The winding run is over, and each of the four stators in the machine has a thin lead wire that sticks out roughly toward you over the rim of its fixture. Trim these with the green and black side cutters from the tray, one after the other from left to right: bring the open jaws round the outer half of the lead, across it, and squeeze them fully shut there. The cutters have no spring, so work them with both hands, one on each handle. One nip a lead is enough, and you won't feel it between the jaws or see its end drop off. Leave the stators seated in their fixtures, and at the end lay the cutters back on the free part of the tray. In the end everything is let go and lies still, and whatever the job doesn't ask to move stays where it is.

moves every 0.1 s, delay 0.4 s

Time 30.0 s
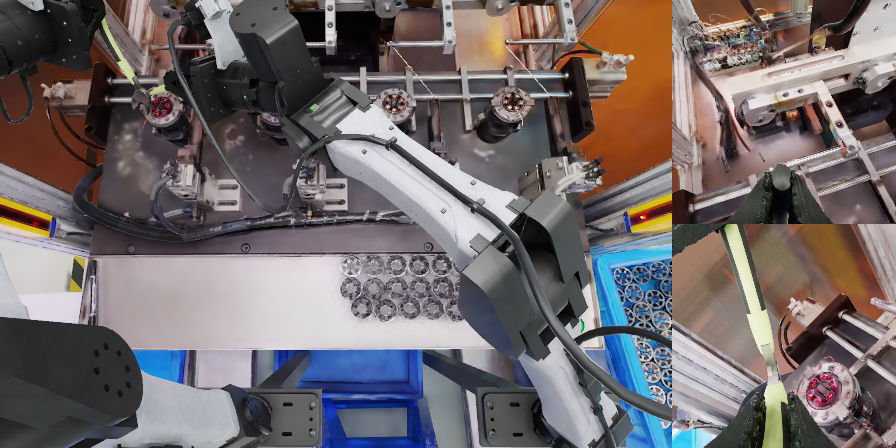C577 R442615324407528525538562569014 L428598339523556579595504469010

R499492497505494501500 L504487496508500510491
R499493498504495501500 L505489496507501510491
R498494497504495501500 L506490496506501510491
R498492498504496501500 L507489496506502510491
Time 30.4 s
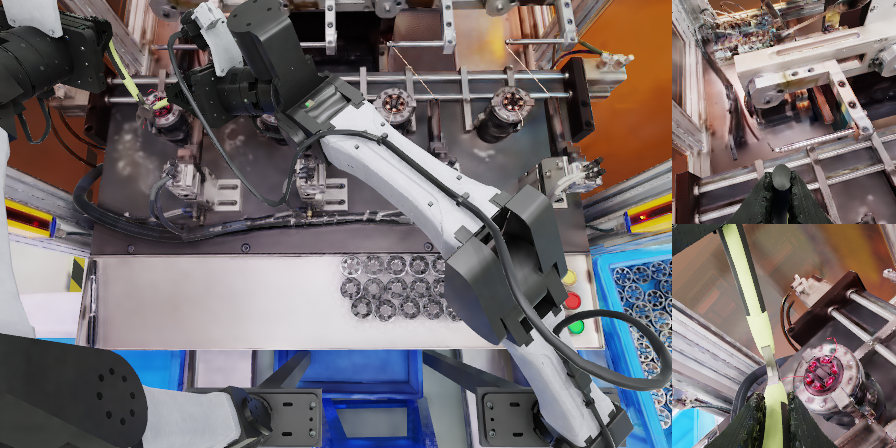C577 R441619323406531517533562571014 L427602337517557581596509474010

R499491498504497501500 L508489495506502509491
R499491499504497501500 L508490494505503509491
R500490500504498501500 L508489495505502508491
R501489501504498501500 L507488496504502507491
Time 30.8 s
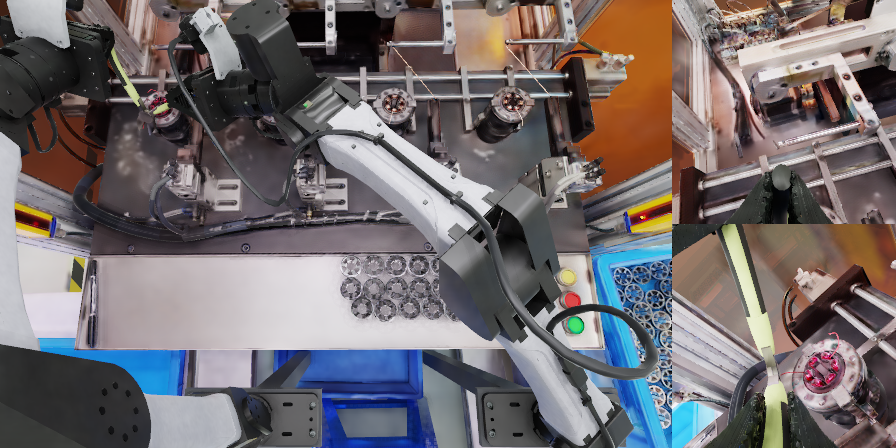C577 R440621323406531515532562572014 L427604336515556581596512475010

R501489501504498501500 L507487496504502507491
R501488501504498501500 L506487496504502506491
R501488501504498501500 L506487496504502506491
R500489500504498501500 L506487496504502506491
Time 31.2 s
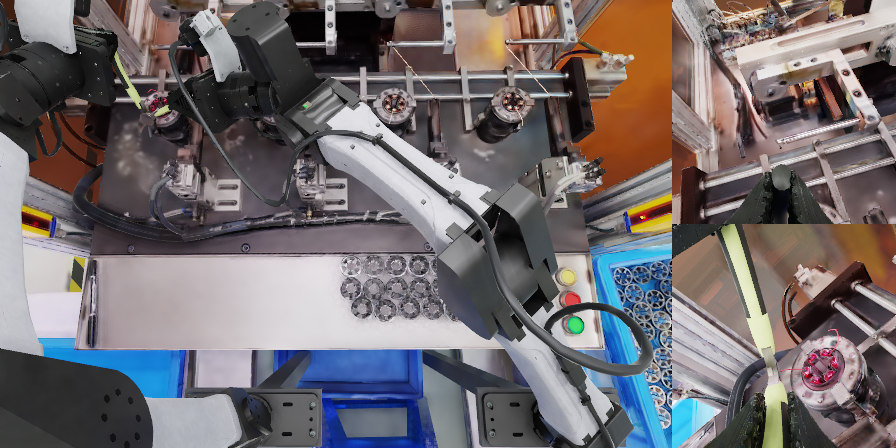C577 R440622322406531514531561573014 L428605335514556582596514474010

R500490499503498502500 L506489496504502506491
R500494499 L505493498503502504491
R501497500 L503498499
R501498500 L502498501
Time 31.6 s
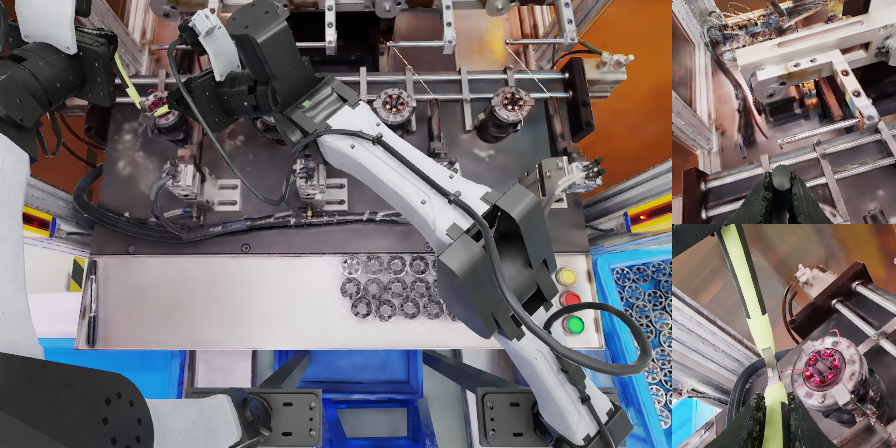C577 R440621322406531513531561573014 L428604335513555582595516474010

L501498501
L501498501
L501498501
L501498501
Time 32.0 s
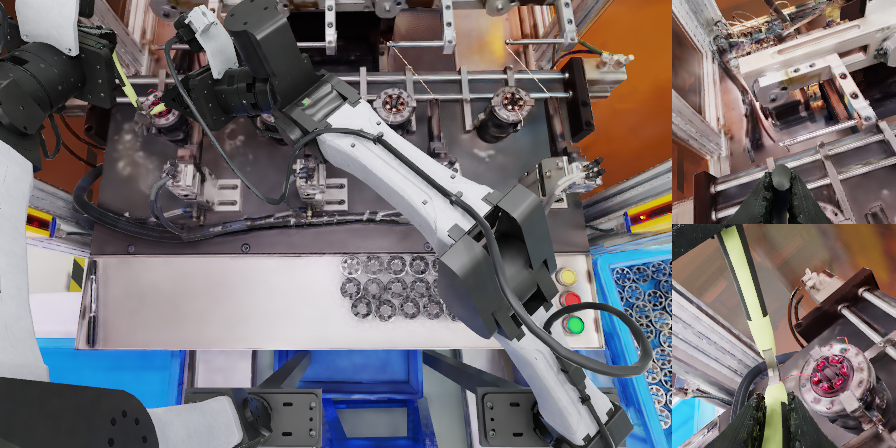C577 R440619322405530512529560575014 L429602334512554583594520474010

L501498501
L501498501
L501498501
L501498501
L501498500
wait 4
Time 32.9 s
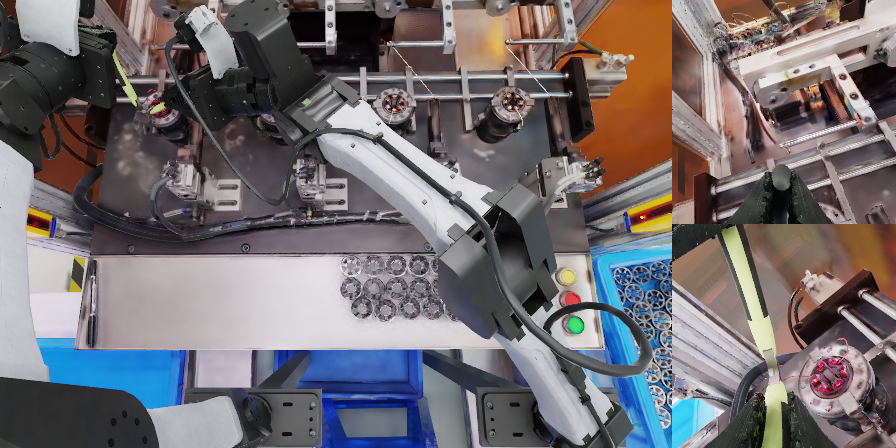C577 R440619322405529513528559575014 L429602334512554584594521473010

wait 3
R500498500500501500500 L503499501501501503491
R500499501 L504499501501503507491
R501499502 L509499501502505512491
R502500503500502501500 L513499501502506516491
L510499501502505514491
R501500502 L509498501502504513491
R499499502 L506498501502503512491
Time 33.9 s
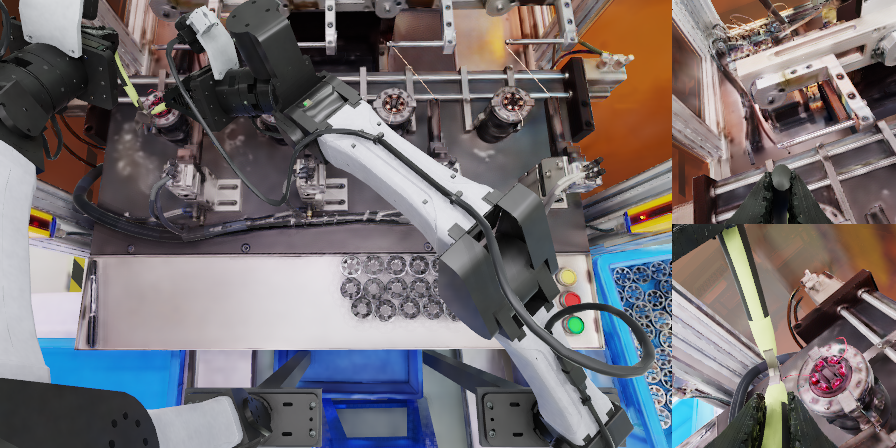C577 R440620322405530513529559575014 L430602334513553584593523472010

R499500502 L506499500502503512491
L505499500501503511491
R500500502 L506499500501502510491
L506500500501502508491
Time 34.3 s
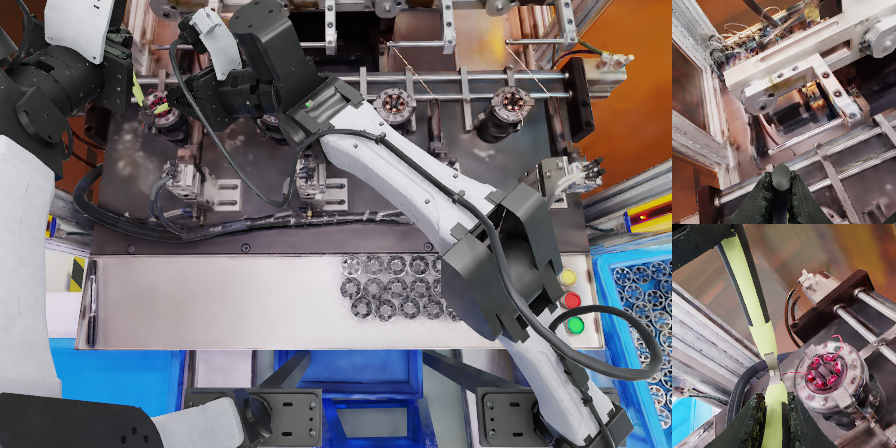C577 R441620322406530514529559575014 L434603334513553584588532466010

L506501499500502507491
L504500500500501505491
L503499500500500504491
L502499500500500503491
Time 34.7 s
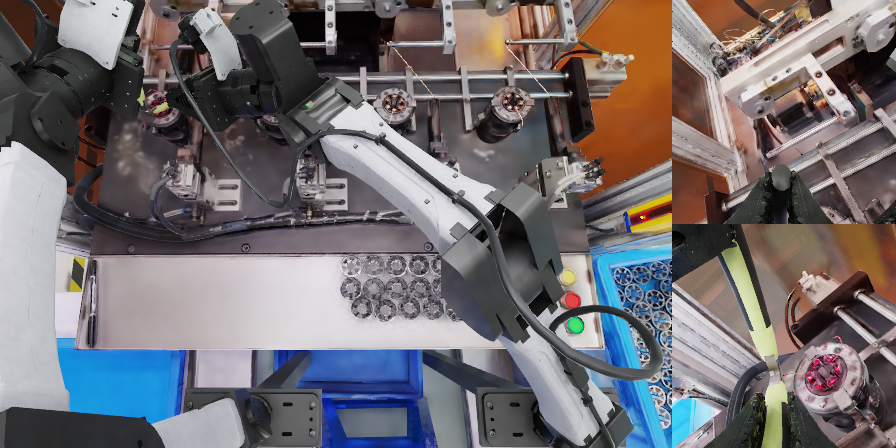C577 R441620322405529514529559575014 L437603333512553584584539464010

hold
hold
hold
hold
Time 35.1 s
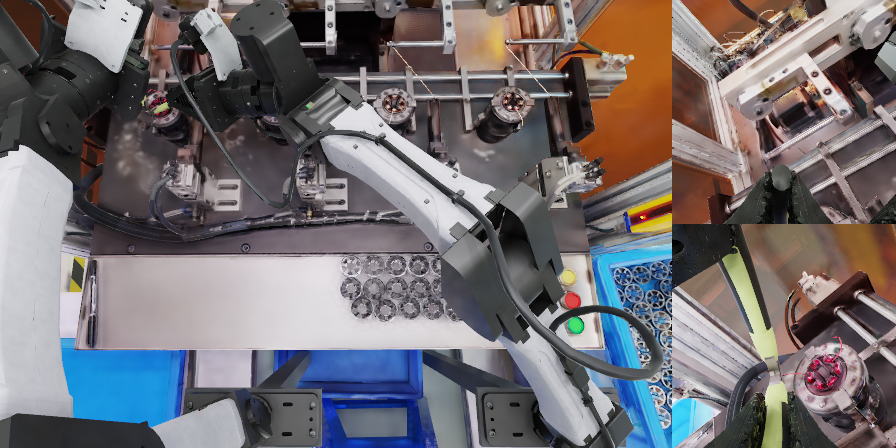C577 R441620322405529514529559576014 L437603333512553584583542462010

hold
hold
hold
hold
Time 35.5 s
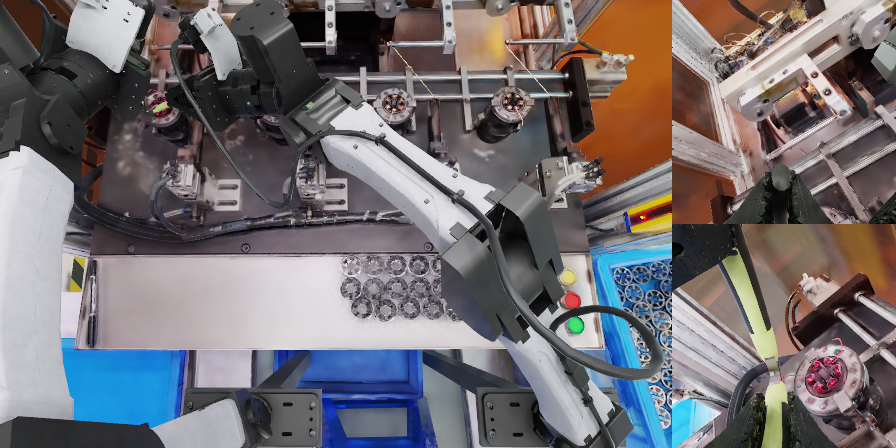C577 R440620323405528514529559576014 L438603333511552584582543462010

hold
R500502501500499498500 L504503498501501507491
R500503501500499497500 L508505497502504512491
R500503501500498497500 L508506497503504513491
R499502502500499497500 L507505498502504511491
R498501502 L504506499502503509491
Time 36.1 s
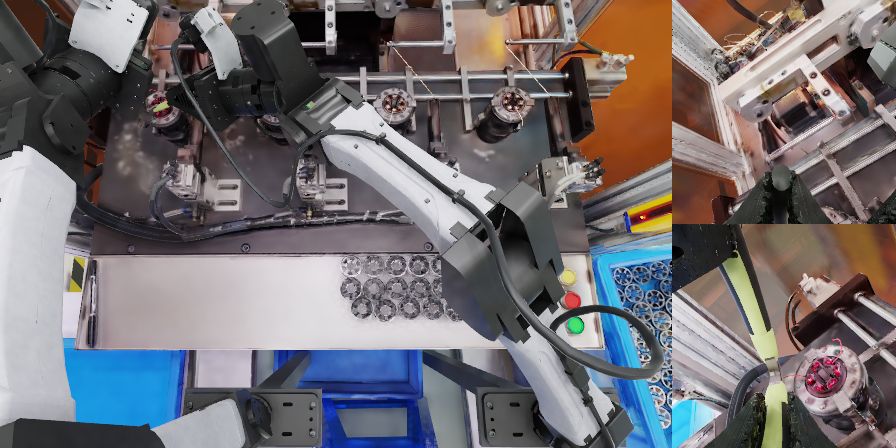C577 R441620323405528514529559576014 L438603333511553584581545462010

R498502503 L504508499501503508491
R498503503 L503510499500503507491
R497503503 L503510500500503506491
R497503504 L502510500499503505491
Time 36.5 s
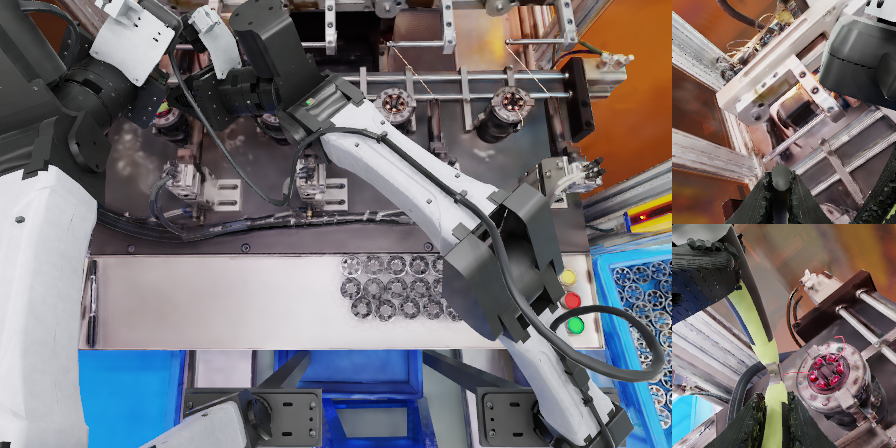C577 R441619322405530513529558576014 L442603331509551585573555459010

R497502503 L500509500499502504491
R497503503 L499509501
R497504502 L498510500
R498505501 L499511500
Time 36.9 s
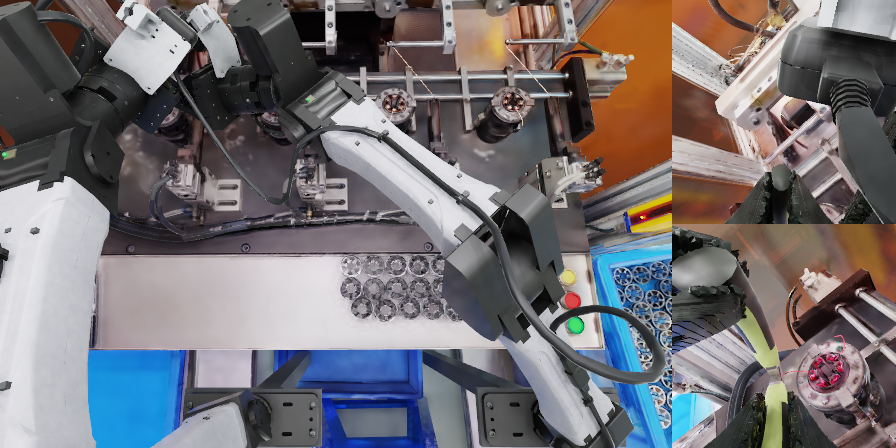C577 R441619322406531513529558576014 L444604330509550586568560458010

R499506501 L500512499
R500506501 L501512499497501499491
R501506500 L501512499497501499491
R501505500 L501511499497501499491
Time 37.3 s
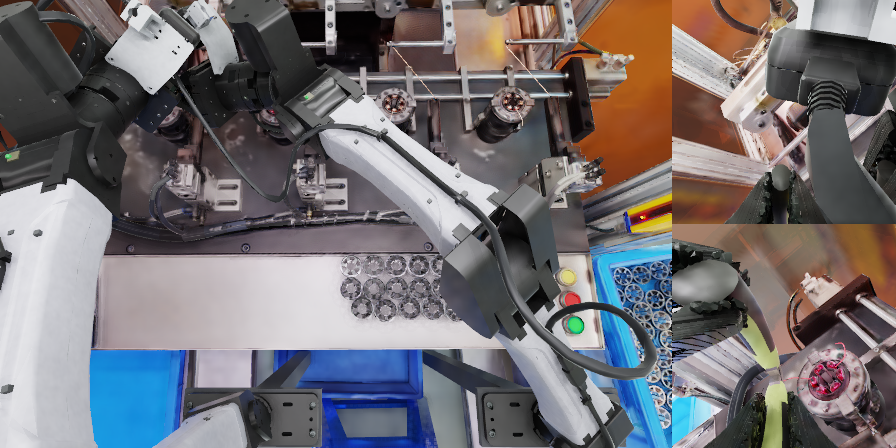C577 R440618323406530513529557577014 L444603330508549587566562459010

R501504501 L501510499497501499491
R501504501 L501510499497501499491
R501503501 L501509499
R501503501 L501508500
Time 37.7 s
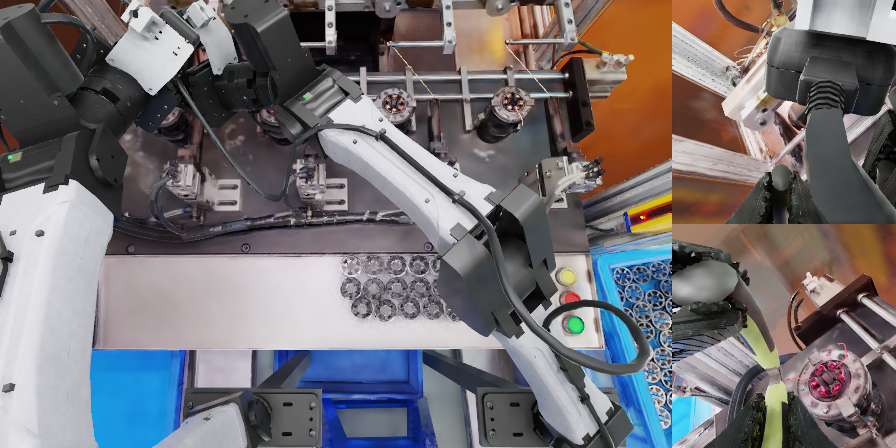C577 R440618323405530512528557577014 L444604330507549587566563459010

R501502501 L501508500
R501503501 L501508500
R501502501 L501508500
L501506499
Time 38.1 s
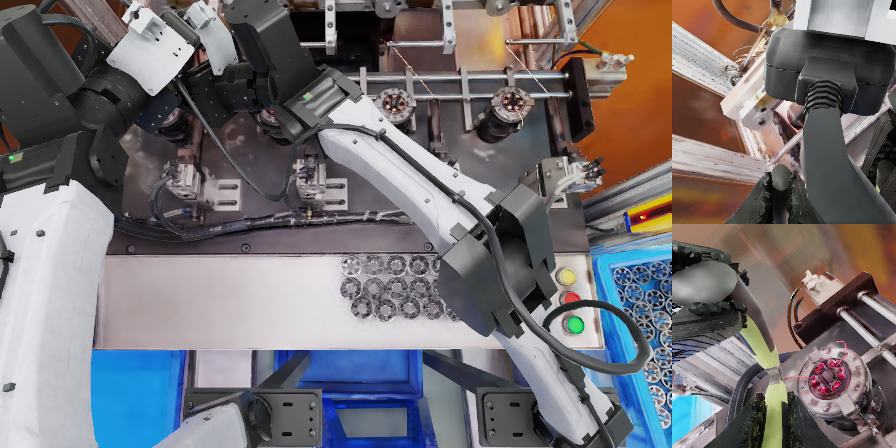C577 R440619322405531512528558577014 L444604330507549587566563459010

L501504499
L501503499
R500498501 L501503499
L501503499
R500498501 L501502499
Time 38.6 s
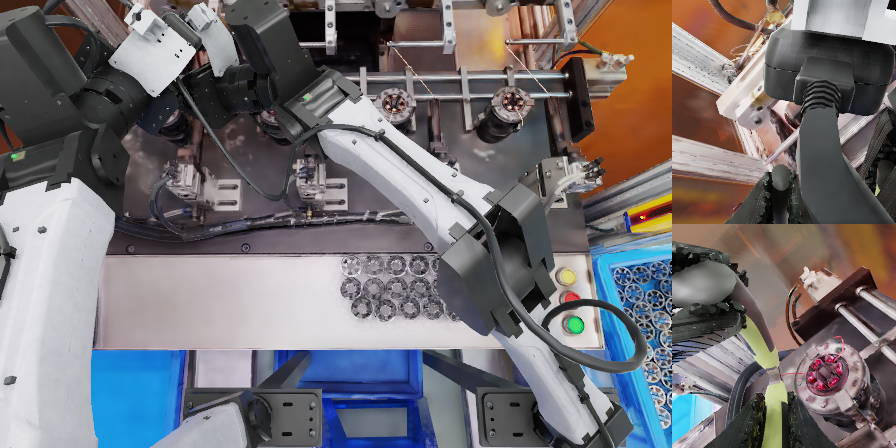C577 R440620322406531512529558576014 L444605330507550586566562458010

R500497501 L501502499
R500497501 L501502499
R500497501
R500497501
R500497501 L498500500499499497491
R500497501 L496499500499498495491
R500497501 L493497502498496490491
R500496501 L490494503498494485491
R499495501502501502500 L488491504497492481491
R499494500503500503500 L486490504497490477491
R499493500503500503500 L485489504498489477491
R499490500504500503500 L484485503499489477491
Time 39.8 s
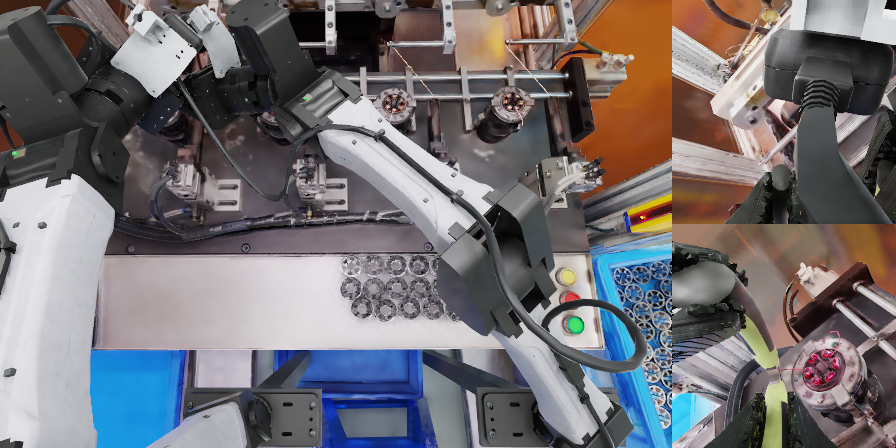C577 R440621323406533512530560574014 L444606331509552585567560456010

R499487500504500503500 L485483503500489479491
R499488500503501503500 L486483503500490480491
R500490500502501502500 L489486502499491482491
R501490499 L491487502499492484491
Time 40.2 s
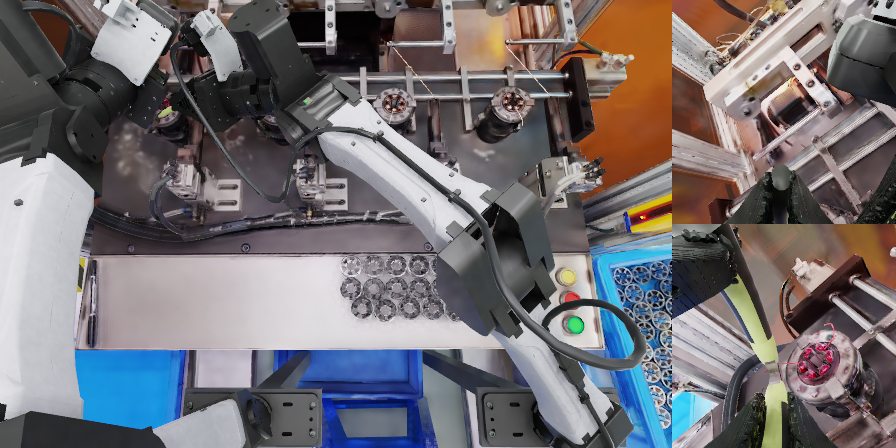C577 R441623323406533512531561573014 L440607332512554583577548458010

R501490499 L492486502500493485491
R500491499 L492487502500493486491
R500492500 L492488503501493488491
R499494500 L492489503501494490491
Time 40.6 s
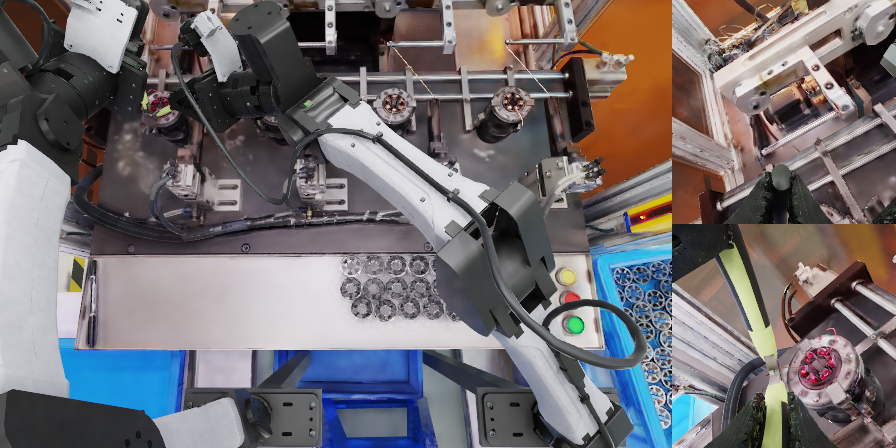C577 R440622323406531512530560574014 L436605334513554583585537463010

R499495499 L493489502501494492491
R500494500 L494490502501495493491
R500495500 L495490502501495493491
R500496500 L495490502501495494491
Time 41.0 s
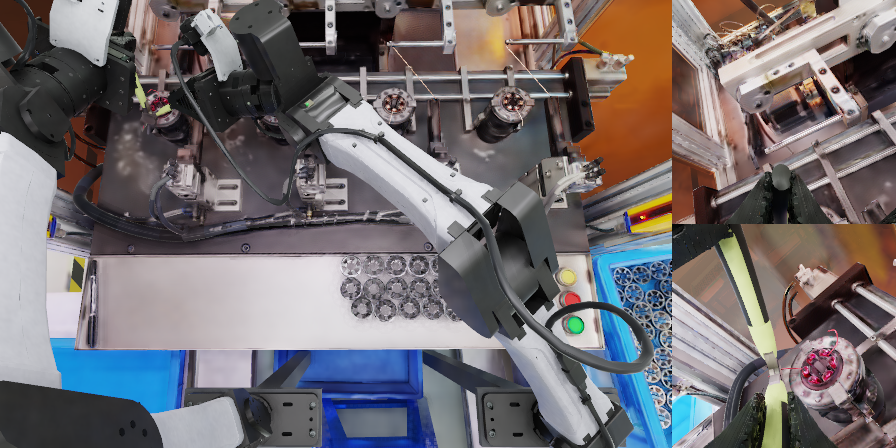C577 R441622323406531513530560574014 L434604334514554583589531465010

R499496499 L495491502501495494491
R500497500 L495492502501495494491
R500498500 L496493502501495494491
L497495501500496495491
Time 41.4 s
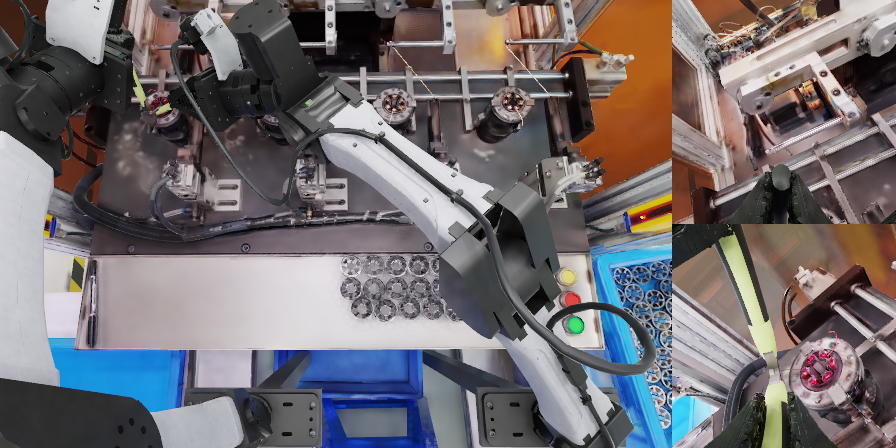C577 R441621323406531513530560574014 L434604334515554583589530465010

L498497501500496496491
R500502499 L498499501500497498491
R500503500
R500503500
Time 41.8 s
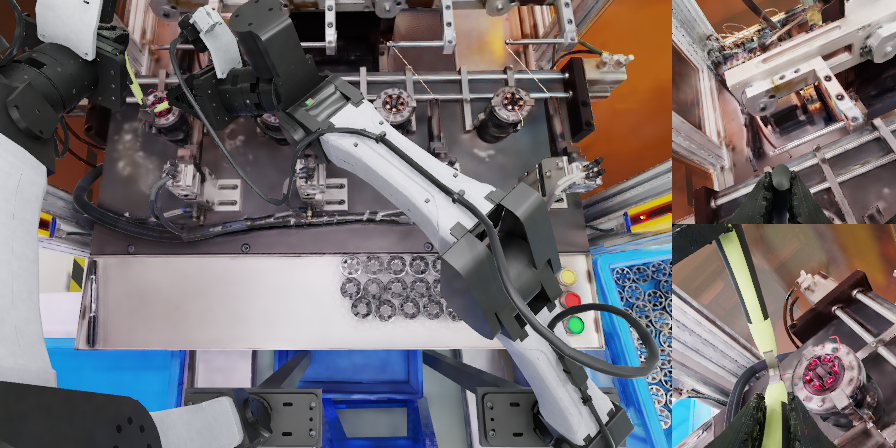C577 R441620323406530514530559575014 L433602334514553584591527467010

R500503500
R500503500 L501501501500500503491
R500503500498500500500 L503502500500502507491
R500504500 L506503500500504511491
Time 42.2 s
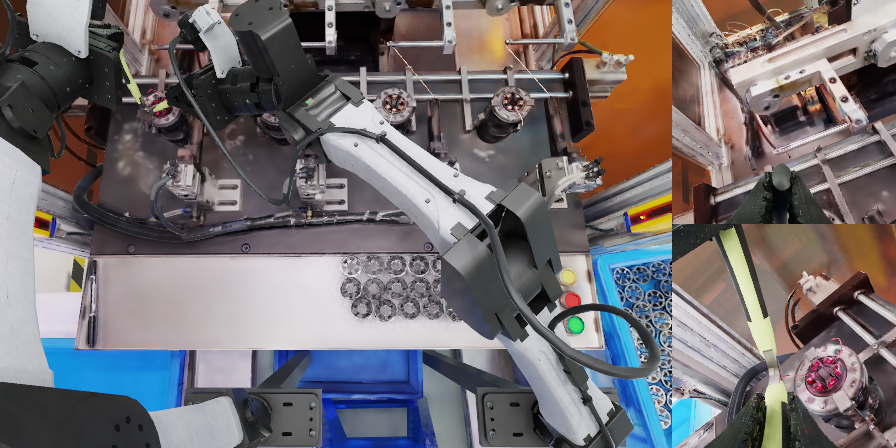C577 R441619323405530514529559575014 L432602334514552584592525470010

R500504500 L510503499500507516491
R500504499 L508503499500506515491
R500504499 L507503497500506515491
R499504498 L506503495500506515491
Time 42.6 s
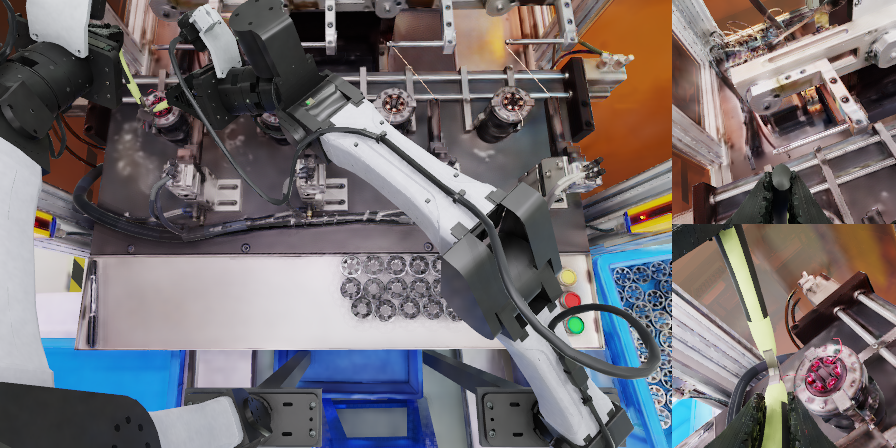C577 R441619323405530514529559575014 L432602334514552584592524470010

R499503497499498500500 L507503494500506516491
R499502497 L505501493501505515491
R499501497 L506500492501504514491
R499500497501497500500 L506500492501504513491
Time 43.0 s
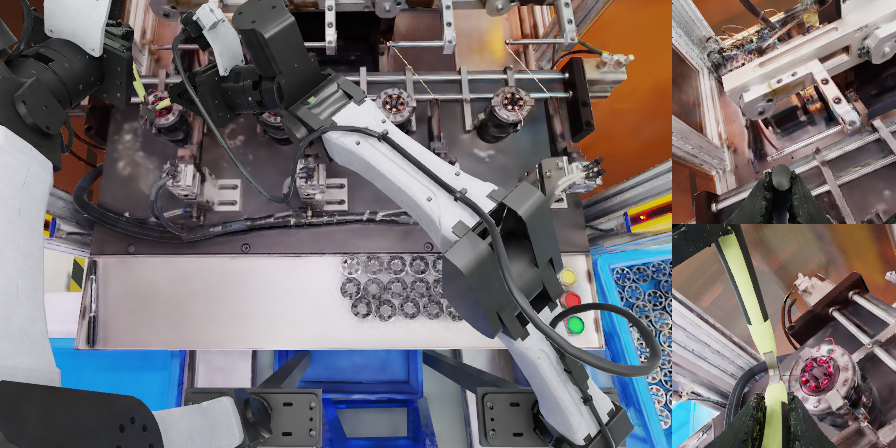C577 R441620324406530515530560574014 L435602335514553583589530466010

R499500497 L504500492501504511491
R500500498 L503500493501503510491
R499500498 L502499493501503509491
L502499494501503509491
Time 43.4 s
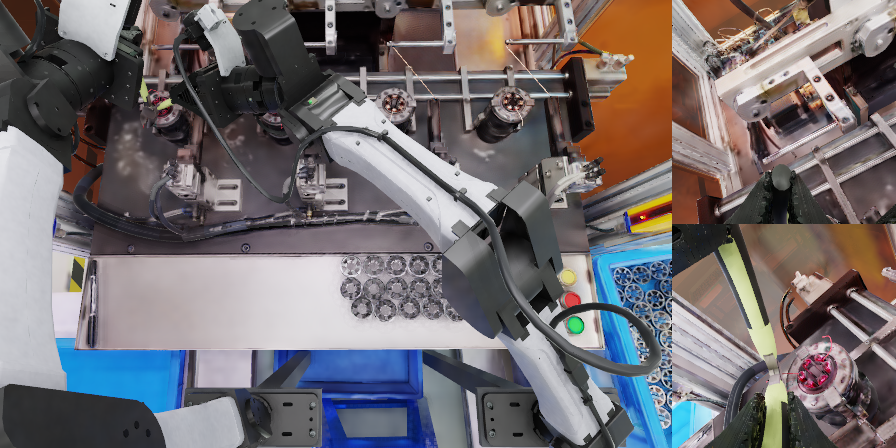C577 R441620324406530515531561573014 L437603335514554583586535463010

L502498494501503509491
L502498494501503509491
L501498495501503508491
L500498497501503506491
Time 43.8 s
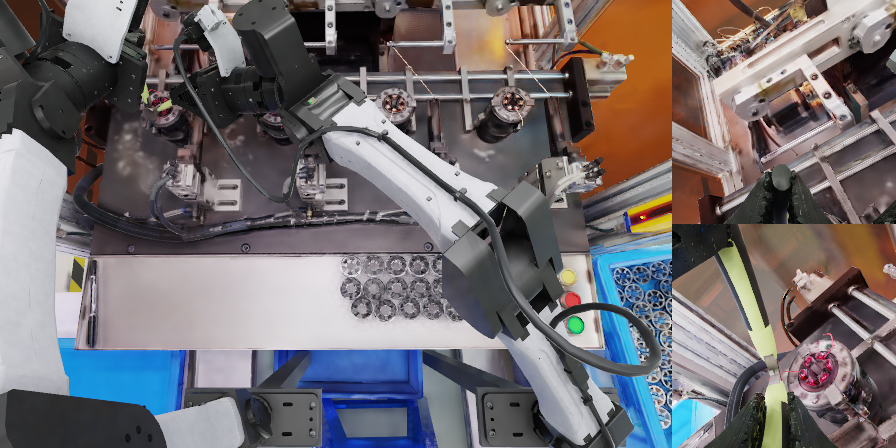C577 R442620324406530514531561573014 L437604335513554583585537462010

L499498498501502504491
R500502502 L498500499501501503491
R500503501 L497502499
R500503502 L497502499
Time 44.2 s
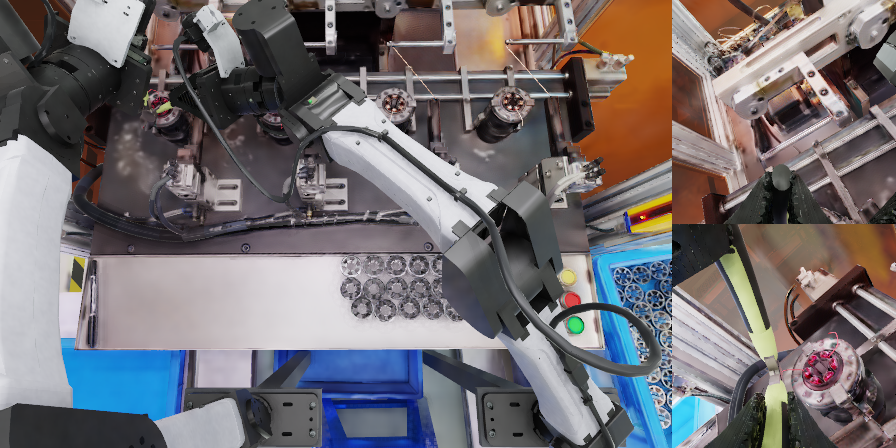C577 R441620323405530513529561574014 L438603334512555583583540461010

R500503501 L497501500
R500502501 L498501501
R500502501
R500502501
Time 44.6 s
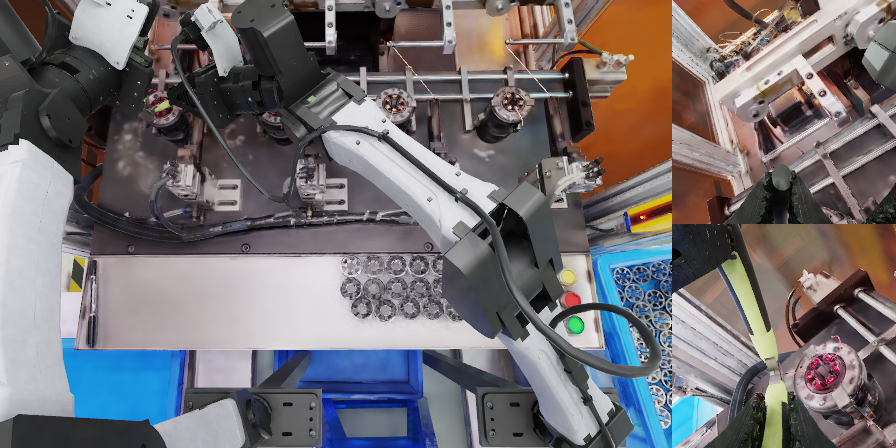C577 R441619323405530513529560575014 L439603333512554583581543460010

R500502501
R500502501
R500502501
R500502500
R500502500
R500502500
R501502500
R500502500
R500502500
R500502500 L504503498501502506491
R500503500 L508505497502504511491
R500502500 L509505496502505514491
R500497499 L507501494502504513491
R500494499 L506498494502503511491
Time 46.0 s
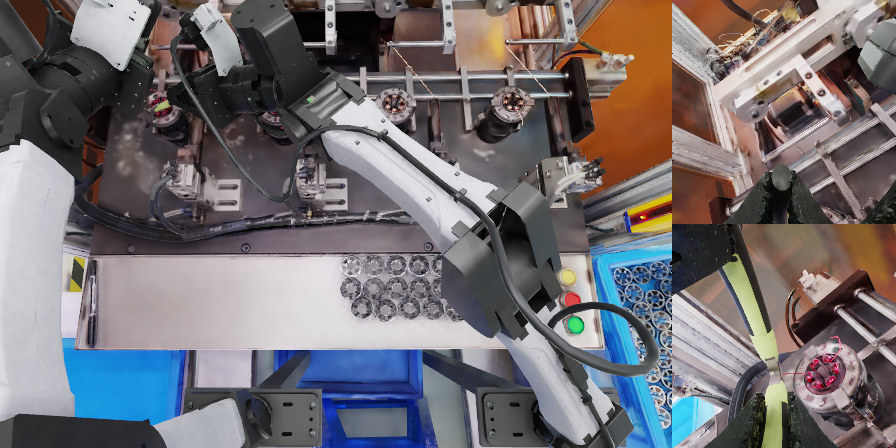C577 R441620323405530513529560575014 L439603333512554583580544460010

R500494499 L506498494502503510491
R501494500500499500500 L507498495501503509491
R501493500 L507499495501502508491
R500493499 L507499495501502507491
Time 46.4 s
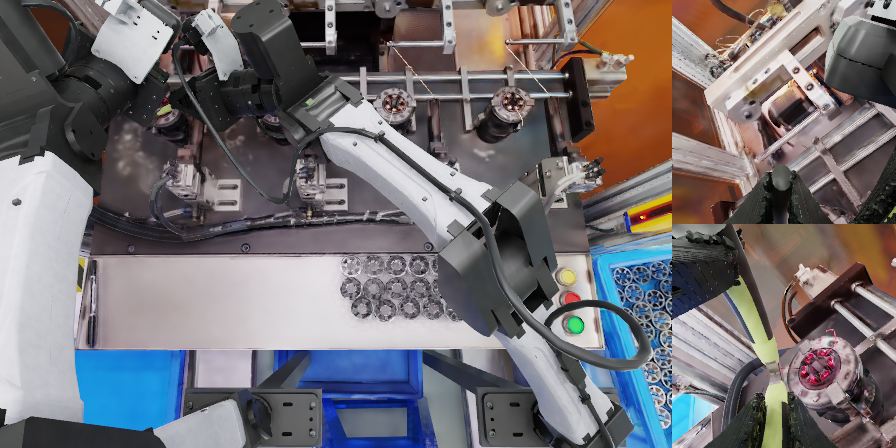C577 R441622323406531512529560575014 L442606332512554583574551456010

R500493499 L503498495501501506491
R500493499 L501497495500500504491
R500493499 L500496496
R500493499 L501496496
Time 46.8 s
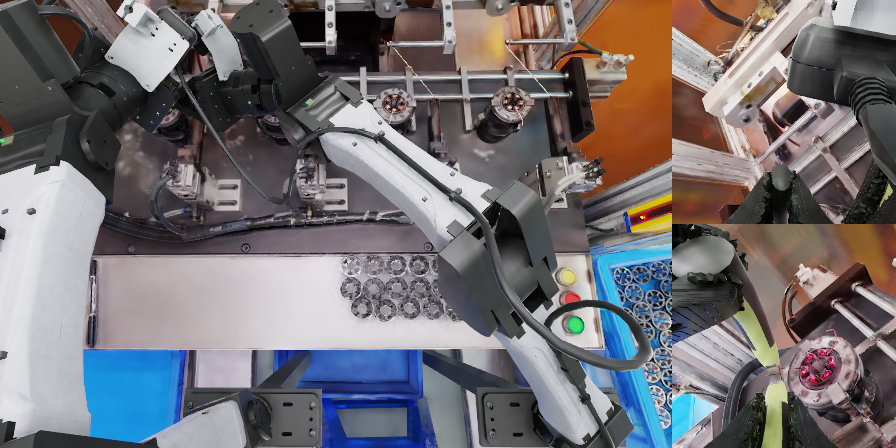C577 R441622323406531512529560575014 L444607331511554584568557454010

R500495499 L501497497
R500497498 L500499497
R500498499 L499501497
L499501497
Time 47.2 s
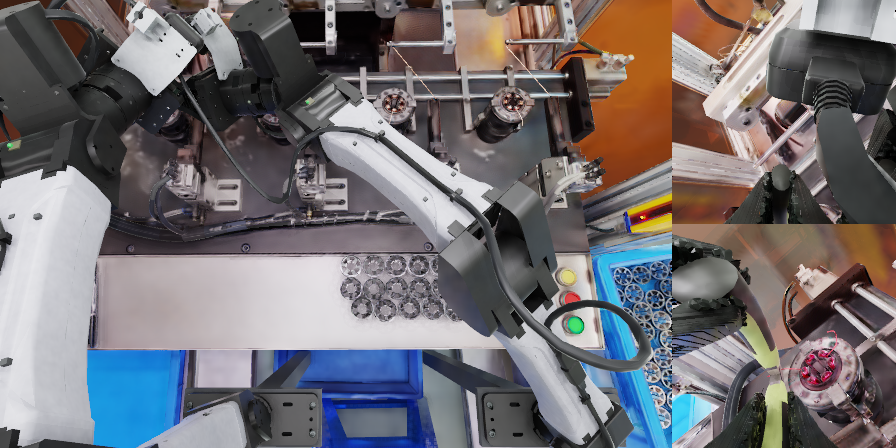C577 R441621323406531512529559575014 L445607331511553584566560454010

L500501497
L500502497
R500502500 L500504498
R500502500 L500504498
